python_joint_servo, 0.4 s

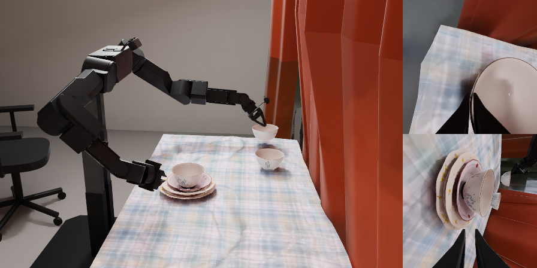R joints 10 82 39 -94 40 -26 -34, 275 -360 118, 40 78 -48, 24 42 88, 12. L joints 49 -28 -32 45 59 4 -44, 669 341 106, 66 -17 -73, 9 -95 30, 5. Camera 566 -1766 813, -10 93 -34, 99 10 0
right.servo_j([0.182, 1.424, 0.687, -1.647, 0.692, -0.445, -0.601])
right.gripper.move(0.012)
left.servo_j([0.851, -0.486, -0.562, 0.792, 1.034, 0.071, -0.772])
left.gripper.move(0.005)

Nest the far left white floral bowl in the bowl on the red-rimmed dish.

left.servo_j([0.851, -0.490, -0.557, 0.792, 1.036, 0.071, -0.772])
left.gripper.move(0.000)
